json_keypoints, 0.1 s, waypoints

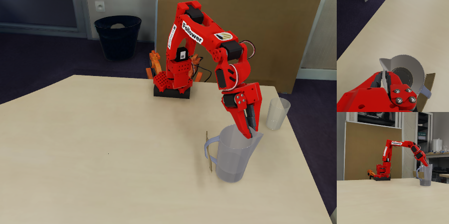R 264 154 103, 49 32 -81, 55 -84 0, 3. Camera 686 35 483, -78 -5 -63, -9 100 3
{"arm": {"points": [205.2, 116.1, 200.6, 257.3, 164.0, 103.1, 269.9, 144.8, 103.0]}}

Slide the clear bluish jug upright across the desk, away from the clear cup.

{"arm": {"points": [206.6, 112.7, 199.1, 259.2, 159.9, 101.6, 270.3, 143.3, 101.6]}}
